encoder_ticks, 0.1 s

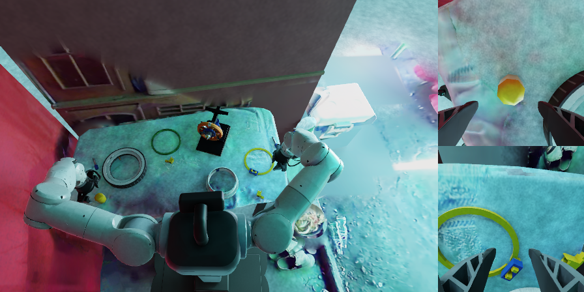R joints 21 -45 -75 -73 -128 13 -45, 418 -352 81, -1 24 -97, -100 -2 0, 42. L joints -46 -25 97 -77 161 20 43, 304 545 96, 0 -1 -100, 99 -15 0, 72. Camera -169 -33 1320, 50 -3 -86, -5 -100 0
2287,1533,1197,1220,589,2194,1538,42,1522,1761,3155,1167,3882,2278,2532,72

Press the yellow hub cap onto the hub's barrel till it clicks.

2246,1516,1211,1288,560,2306,1510,41,1522,1761,3155,1167,3882,2278,2532,73
